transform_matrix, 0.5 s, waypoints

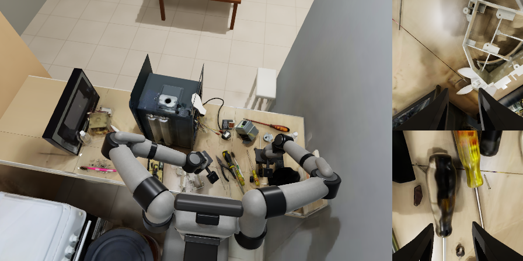R 345 -287 61, -1 1 -100, -3 100 1, 39. L 264 37 131, 9 9 -99, -70 72 0, 30. Camera -123 33 1242, 46 3 -89, 9 -100 2
right matrix: -0.999 -0.033 -0.013 0.345 -0.033 0.999 0.014 -0.287 0.013 0.014 -1.000 0.061; gripper: 0.039
left matrix: -0.713 -0.695 0.091 0.264 -0.689 0.719 0.092 0.037 -0.130 0.003 -0.992 0.131; gripper: 0.030

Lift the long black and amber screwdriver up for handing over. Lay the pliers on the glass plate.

right matrix: -1.000 -0.024 0.009 0.348 -0.023 1.000 0.004 -0.291 -0.009 0.004 -1.000 0.062; gripper: 0.040
left matrix: -0.768 -0.634 0.092 0.292 -0.629 0.774 0.076 -0.033 -0.119 0.000 -0.993 0.117; gripper: 0.029
